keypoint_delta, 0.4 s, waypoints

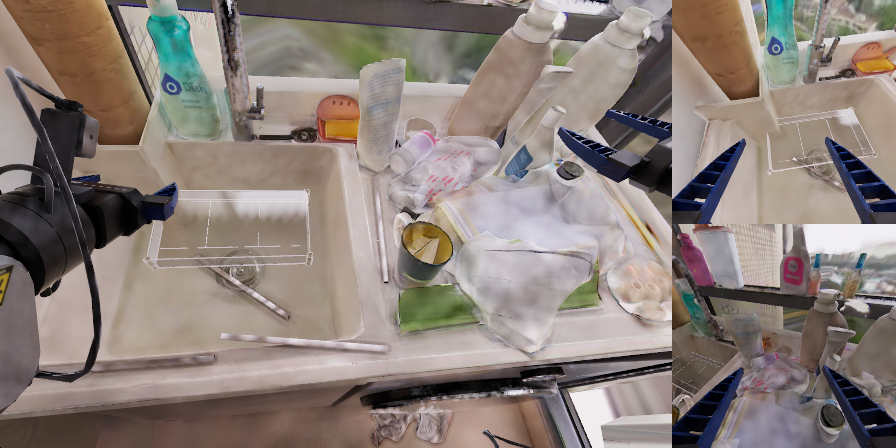R 389 262 359, -45 27 85, 88 -1 47, 102. L -246 392 299, 3 56 82, 100 0 -4, 102. Camera 507, 10 83 55, 99 -12 0

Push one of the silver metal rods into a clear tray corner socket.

R431489500550544502446540458 L502506491442510495558482509
